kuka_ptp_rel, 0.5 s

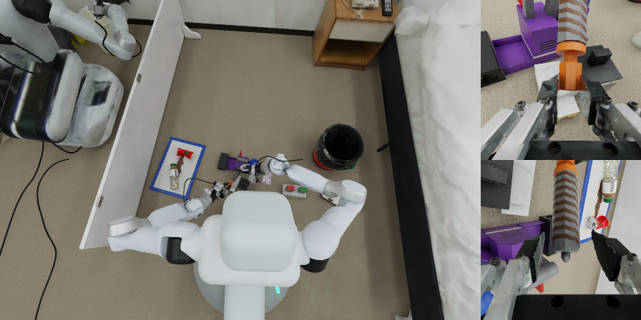R joints -8 49 -59 91 -48 24 -17, 405 45 197, 10 70 -71, 5 71 71, 51. L joints 53 -32 37 -102 -46 -8 -9, 329 103 140, 59 -58 -56, -62 -77 15, 22. Camera 29 30 1491, 32 1 -95, 5 -100 0

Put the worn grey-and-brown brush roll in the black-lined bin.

R: PTP_REL {A1 -0.09, A2 0.04, A3 -0.01, A4 -0.10, A5 0.02, A6 -0.04, A7 0.48}
R: GRIP(0.0)
L: GRIP(0.0)
